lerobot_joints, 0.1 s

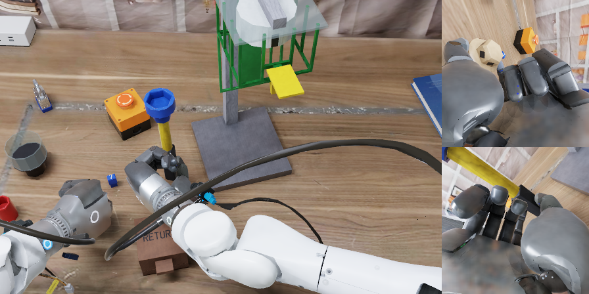R joints -16 -21 -80 -96 -134 17 31, 563 145 99, 96 -17 -21, -18 -98 -4, 19, tips -45 -146 237, -46 -176 237, -11 -127 172, 11 -127 167, 23 -134 139. L joints 84 69 4 -127 103 -10 -15, 458 304 85, 65 59 -48, 69 -72 6, 53, tips -78 134 221, -79 202 222, -32 148 128, -13 150 125, 2 166 111. Camera -5 -6 892, 60 6 -80, 7 -100 -2
{"right_j1.pos": -15.8, "right_j2.pos": -20.5, "right_j3.pos": -80.0, "right_j4.pos": -96.2, "right_j5.pos": -134.1, "right_j6.pos": 16.8, "right_j7.pos": 30.7, "right_grip.pos": 19, "right_thumb_x.pos": -44.8, "right_thumb_y.pos": -145.5, "right_thumb_z.pos": 236.7, "right_index_x.pos": -45.6, "right_index_y.pos": -176.0, "right_index_z.pos": 237.4, "right_middle_x.pos": -10.8, "right_middle_y.pos": -127.4, "right_middle_z.pos": 172.4, "right_ring_x.pos": 10.7, "right_ring_y.pos": -126.6, "right_ring_z.pos": 166.6, "right_little_x.pos": 22.8, "right_little_y.pos": -134.1, "right_little_z.pos": 139.5, "left_j1.pos": 83.9, "left_j2.pos": 68.9, "left_j3.pos": 4.1, "left_j4.pos": -126.6, "left_j5.pos": 103.3, "left_j6.pos": -9.9, "left_j7.pos": -14.8, "left_grip.pos": 57, "left_thumb_x.pos": -78.3, "left_thumb_y.pos": 133.9, "left_thumb_z.pos": 220.8, "left_index_x.pos": -79.0, "left_index_y.pos": 201.9, "left_index_z.pos": 221.5, "left_middle_x.pos": -32.2, "left_middle_y.pos": 148.4, "left_middle_z.pos": 127.5, "left_ring_x.pos": -12.8, "left_ring_y.pos": 150.4, "left_ring_z.pos": 125.1, "left_little_x.pos": 1.9, "left_little_y.pos": 165.9, "left_little_z.pos": 111.4}

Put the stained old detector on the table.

{"right_j1.pos": -15.8, "right_j2.pos": -20.5, "right_j3.pos": -80.0, "right_j4.pos": -96.2, "right_j5.pos": -134.1, "right_j6.pos": 16.8, "right_j7.pos": 30.7, "right_grip.pos": 0, "right_thumb_x.pos": -45.2, "right_thumb_y.pos": -144.7, "right_thumb_z.pos": 237.0, "right_index_x.pos": -45.5, "right_index_y.pos": -175.5, "right_index_z.pos": 237.3, "right_middle_x.pos": -10.8, "right_middle_y.pos": -127.4, "right_middle_z.pos": 172.5, "right_ring_x.pos": 10.7, "right_ring_y.pos": -126.6, "right_ring_z.pos": 166.7, "right_little_x.pos": 22.8, "right_little_y.pos": -134.1, "right_little_z.pos": 139.5, "left_j1.pos": 84.6, "left_j2.pos": 68.2, "left_j3.pos": 8.0, "left_j4.pos": -123.9, "left_j5.pos": 115.4, "left_j6.pos": -7.2, "left_j7.pos": -10.1, "left_grip.pos": 36, "left_thumb_x.pos": -78.3, "left_thumb_y.pos": 133.9, "left_thumb_z.pos": 220.8, "left_index_x.pos": -78.9, "left_index_y.pos": 201.7, "left_index_z.pos": 221.5, "left_middle_x.pos": -32.2, "left_middle_y.pos": 148.4, "left_middle_z.pos": 127.6, "left_ring_x.pos": -12.8, "left_ring_y.pos": 150.4, "left_ring_z.pos": 125.1, "left_little_x.pos": 1.9, "left_little_y.pos": 165.9, "left_little_z.pos": 111.4}
